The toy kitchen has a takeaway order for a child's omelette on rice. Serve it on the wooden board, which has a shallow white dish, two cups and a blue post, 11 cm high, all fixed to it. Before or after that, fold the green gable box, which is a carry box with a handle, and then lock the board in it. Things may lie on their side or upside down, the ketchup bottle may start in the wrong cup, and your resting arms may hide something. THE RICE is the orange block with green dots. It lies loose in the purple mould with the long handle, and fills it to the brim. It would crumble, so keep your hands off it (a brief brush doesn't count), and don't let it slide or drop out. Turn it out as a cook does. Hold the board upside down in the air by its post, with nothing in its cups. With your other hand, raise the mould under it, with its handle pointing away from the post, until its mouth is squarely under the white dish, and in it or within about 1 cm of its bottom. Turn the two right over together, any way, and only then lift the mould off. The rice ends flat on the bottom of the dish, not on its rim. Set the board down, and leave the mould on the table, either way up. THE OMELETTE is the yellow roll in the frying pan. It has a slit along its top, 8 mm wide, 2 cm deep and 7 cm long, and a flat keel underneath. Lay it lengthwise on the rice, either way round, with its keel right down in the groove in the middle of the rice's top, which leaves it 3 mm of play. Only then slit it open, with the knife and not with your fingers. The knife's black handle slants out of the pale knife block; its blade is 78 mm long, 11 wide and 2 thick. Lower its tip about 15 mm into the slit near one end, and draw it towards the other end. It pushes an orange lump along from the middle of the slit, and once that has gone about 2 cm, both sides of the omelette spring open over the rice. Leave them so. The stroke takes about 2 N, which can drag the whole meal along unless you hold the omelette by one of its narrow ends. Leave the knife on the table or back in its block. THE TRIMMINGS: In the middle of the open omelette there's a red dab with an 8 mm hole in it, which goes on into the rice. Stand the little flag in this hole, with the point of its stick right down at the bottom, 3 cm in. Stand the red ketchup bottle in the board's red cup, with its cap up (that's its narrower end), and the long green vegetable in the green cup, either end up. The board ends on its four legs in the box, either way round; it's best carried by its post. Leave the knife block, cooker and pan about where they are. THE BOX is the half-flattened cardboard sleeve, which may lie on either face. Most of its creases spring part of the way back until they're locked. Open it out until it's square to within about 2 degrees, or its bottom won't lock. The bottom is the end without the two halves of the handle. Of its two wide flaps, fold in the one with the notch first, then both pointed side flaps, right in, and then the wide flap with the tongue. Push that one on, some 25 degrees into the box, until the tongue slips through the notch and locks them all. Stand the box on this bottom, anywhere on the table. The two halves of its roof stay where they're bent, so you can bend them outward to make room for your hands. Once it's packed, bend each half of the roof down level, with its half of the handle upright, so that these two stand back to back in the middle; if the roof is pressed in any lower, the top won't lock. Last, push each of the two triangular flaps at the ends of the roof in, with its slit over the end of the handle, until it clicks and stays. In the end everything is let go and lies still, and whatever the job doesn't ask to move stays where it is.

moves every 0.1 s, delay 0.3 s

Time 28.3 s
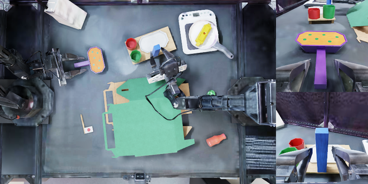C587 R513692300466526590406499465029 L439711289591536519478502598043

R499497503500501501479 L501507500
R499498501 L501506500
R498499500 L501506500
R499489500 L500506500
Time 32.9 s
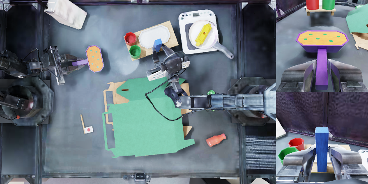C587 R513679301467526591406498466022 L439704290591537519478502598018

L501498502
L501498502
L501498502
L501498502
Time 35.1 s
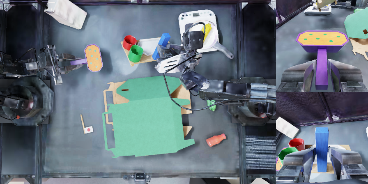C587 R515666297455559567413455480022 L439699290591536519479501598018

R495489493478500514490
R495490493479500514490
R495489494479500515490
R495490494479500515490
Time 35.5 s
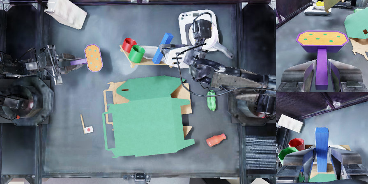C587 R516664296448566553419442492022 L439699290591536519479501598018

R495490494479500514490
R496492494478501514490
R496493495478502514490
R497494495478502514490
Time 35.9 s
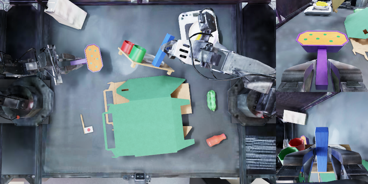C587 R516661293437570534428431509022 L439699290591536519479501598018

R498495495477501514490
R498497495477501513490
R498497495477502513490
R498497494477502513490
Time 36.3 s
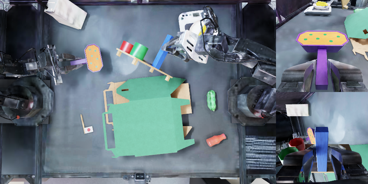C587 R516659291427566517439425526022 L439699290591536519479501598018

R498498494477502513490
R498499496476502513490
R498500497476502512490
R498501498476502512490
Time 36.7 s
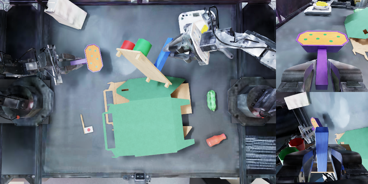C587 R517657288419559503448426542022 L439699290591536519479501598018

R498502497476501512490
R498503498478502511490 L509491493
R499503498480501510490 L519482486500498500490
R498503499483502508490 L523480483
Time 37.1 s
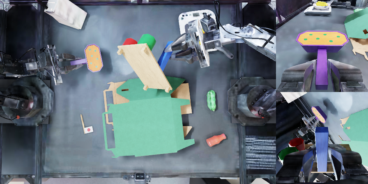C587 R517656286412546490458432561022 L439699290591536519479501598018

R499502500483502508490 L523479481500498499490
R499503501483502508490 L523478484500497498490
R499503501483501508490 L523477484500497498490
R498503501484502508490 L524478484499498498490
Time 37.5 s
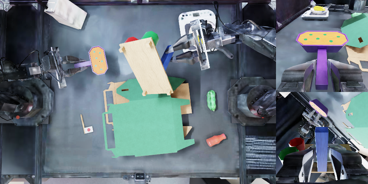C587 R517655284407533482465442573022 L446693286591535520479500598018

R498503501484502508490 L526475487499498498490
R499503501484502508490 L528472488500498497490
R499503502487502506490 L520480493
R499504502487502506490 L520480492
